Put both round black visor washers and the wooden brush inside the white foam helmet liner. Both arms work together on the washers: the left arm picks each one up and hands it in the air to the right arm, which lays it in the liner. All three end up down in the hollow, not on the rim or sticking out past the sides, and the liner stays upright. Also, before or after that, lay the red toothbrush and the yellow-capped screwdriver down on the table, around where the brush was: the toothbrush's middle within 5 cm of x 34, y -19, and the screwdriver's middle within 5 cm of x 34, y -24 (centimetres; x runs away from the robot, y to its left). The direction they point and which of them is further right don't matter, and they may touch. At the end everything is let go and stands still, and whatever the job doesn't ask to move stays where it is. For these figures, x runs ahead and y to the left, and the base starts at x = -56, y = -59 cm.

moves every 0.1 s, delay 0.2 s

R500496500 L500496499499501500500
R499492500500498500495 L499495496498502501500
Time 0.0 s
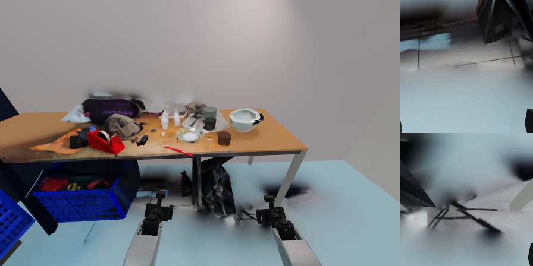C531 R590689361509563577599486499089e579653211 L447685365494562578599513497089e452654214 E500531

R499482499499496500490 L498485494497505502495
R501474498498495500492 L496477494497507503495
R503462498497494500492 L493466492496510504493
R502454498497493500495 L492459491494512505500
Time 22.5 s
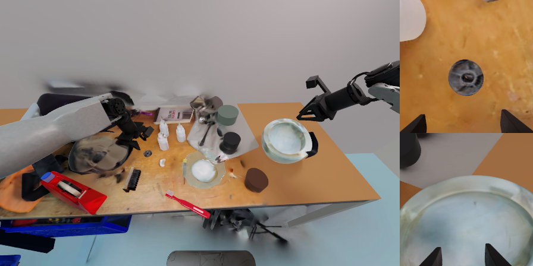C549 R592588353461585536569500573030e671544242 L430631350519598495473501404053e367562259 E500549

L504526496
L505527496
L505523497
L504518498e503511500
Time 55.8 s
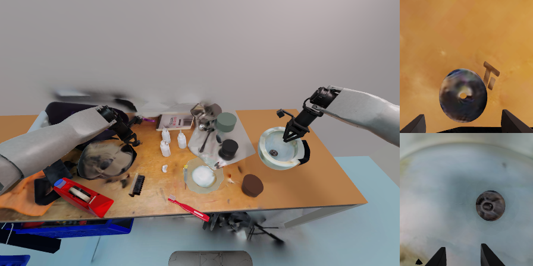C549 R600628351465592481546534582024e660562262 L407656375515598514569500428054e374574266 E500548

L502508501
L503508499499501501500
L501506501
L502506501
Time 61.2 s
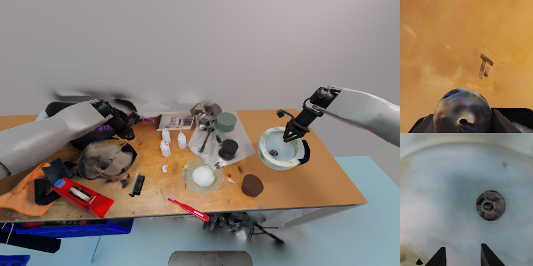C549 R600628350465592481547535581024e660562262 L408647374515598514568500427040e371568264 E500548

R465493493499507506500 L524475495504503497490
R464493493499507506500 L527473494505504497490
R465486498501508505500e500462508 L524476494504504497490
R456475502503510507505e499461509 L524477494504504497490
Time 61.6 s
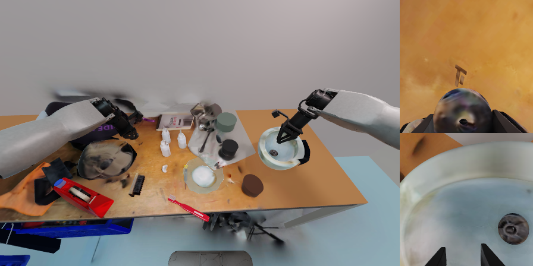C549 R591629348459589482550539577024e660561262 L416641371518597517565501424040e370567262 E500548

R447474500502511508505e497466509 L526477493504504497490
R444478496501512508500e497475508 L528475493505505497490e495488495
R458482496501508506500e498484505 L520482495504504497490e497488498
R462484495500507505500 L520482497505504497490
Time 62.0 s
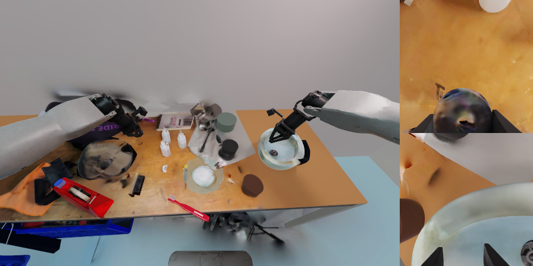C549 R579625348451586489556541572028e660553264 L426633368523595521561503421040e368565260 E500548

R464489495500508505500 L524481497506504497490
R461490494500508506500 L529483493506506496490
R472493494499504505500 L523490493504505496490
R473496493499504505500e498516501 L521494494504505496490
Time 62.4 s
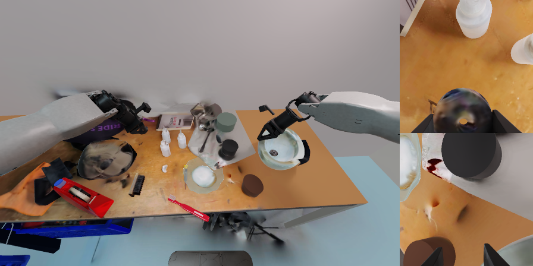C549 R565620347443582497562545565028e659551265 L434626367528593526556506417040e367563258 E500548

R467494495500507505500e497521501 L524494493506506496490
R459494492499509507500e496522502 L529493492507507495490
R468500487498505506500 L523495492504505496490
R472502489498505505500 L522498493505505496490
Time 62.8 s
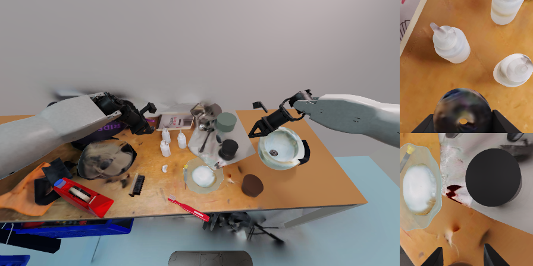C549 R554616347438579503564548560028e658555266 L444623364535589530550510414040e366563257 E500548

R468495495499507505500 L526498494507506495490
R460488497501509506500 L531499491507508494490e500499499
R468490494501504505500e493512506 L523500491504506496490e500497501
R470493493500504505500e493516506 L523500492505506496490
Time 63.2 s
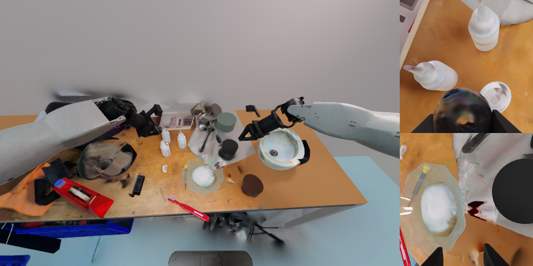C549 R543616345434575509567553551028e657559267 L453622361543584534543514411040e366564256 E500548

R467499493498507506500 L530493496509507495490
R464502492498508505500 L535495492509509494490
R460496492499505505500 L536499489508510494490
R462495495500505505500e486517513 L538502488508510493490
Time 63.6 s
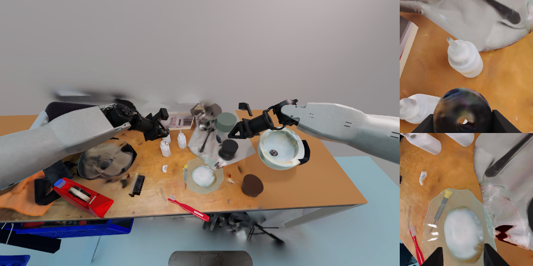C549 R531613344430570516568558545028e655564270 L463621359551577537536520409040e366565256 E500548

R469496498501505504500e487519510 L535501489507508494490
R474504496499504504500 L535501489507509494490
R477511493497502502500 L537500490509510494490
R480504498499502502500 L535501490508508494490e507515505
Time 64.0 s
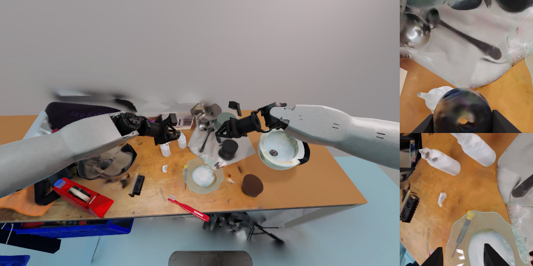C549 R519611344427565522567561542028e650568274 L476621355562568538526528408040e367567257 E500548

R485502501e490514505 L533502488507508494490e507516505
R490502502e492515502 L530504489506507495490
R492507499 L525506490504506496490
R495510498 L520500494503505497490
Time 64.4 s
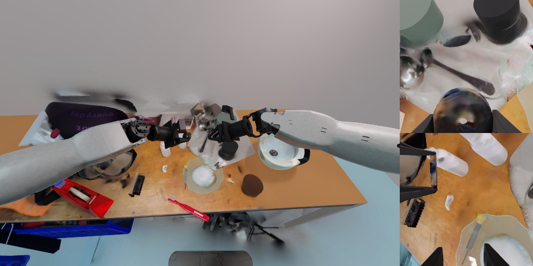C549 R512612343426563523567563540028e647573277 L488622351571559538518537409040e369572259 E500548

R496502500 L516498496503504497490
R497499501 L513498498504503497490
R498498502e497509499 L512499498503503497490
R498499502e496511498 L511499497502502498490
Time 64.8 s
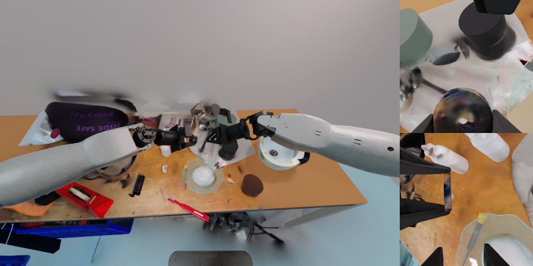C549 R510616342426564522567564539028e645576277 L495623349576554536514541410040e371575261 E500548

R497502500 L510500497502502498490
R498507496 L507500498
R498501499 L507500498501502499490
R499498501 L508500498502502499490
